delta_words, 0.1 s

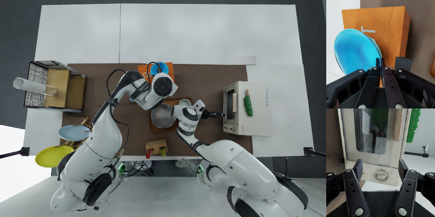R 389 705 17, 97 24 -8, 24 -97 3, 60. L -19 658 262, -5 90 44, 12 44 -89, 4. Camera 874, 0 100 9, 100 0 0

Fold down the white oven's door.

R right 30 up 15 away 87 tipaway 3 tipright 6 open 1 L left 1 down 1 near 2 tipaway 0 close 4
